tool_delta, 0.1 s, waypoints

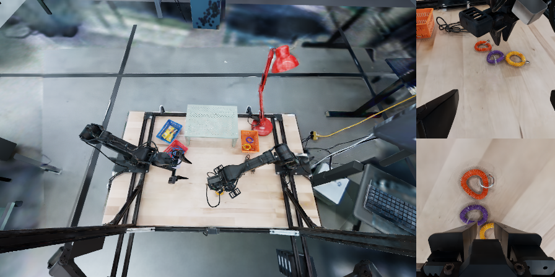R 103 990 180, 1 100 0, 53 0 -85, 24. L -106 898 232, 84 53 -14, -17 1 -99, 79. Camera 1043, 0 90 43, 100 0 0

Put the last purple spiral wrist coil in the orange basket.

R502501524500500500501 L500500500499499500500
